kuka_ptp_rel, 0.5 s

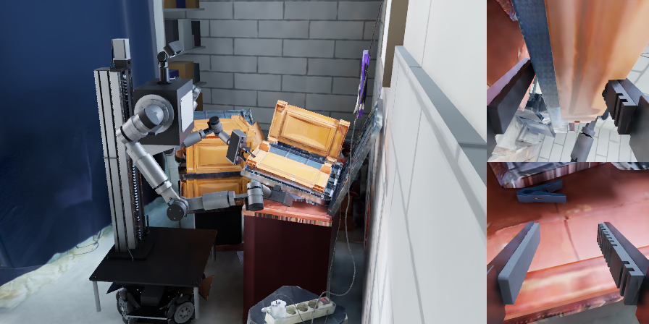R joints 127 -82 -97 -64 61 74 -65, 512 -108 49, 35 75 -56, 91 -42 -1, 37. L joints -64 -118 90 -142 -44 79 -32, 359 151 144, 64 -74 -23, 23 -10 97, 40. Camera 509 -1778 840, -9 93 -34, 100 10 0

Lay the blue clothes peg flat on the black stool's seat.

R: PTP_REL {A1 0.98, A2 -1.55, A3 -0.59, A4 3.59, A5 1.39, A6 -1.09, A7 -3.62}
R: GRIP(37.6)
L: PTP_REL {A1 0.28, A2 0.78, A3 0.83, A4 -0.11, A5 0.18, A6 -0.86, A7 -0.71}
L: GRIP(0.0)
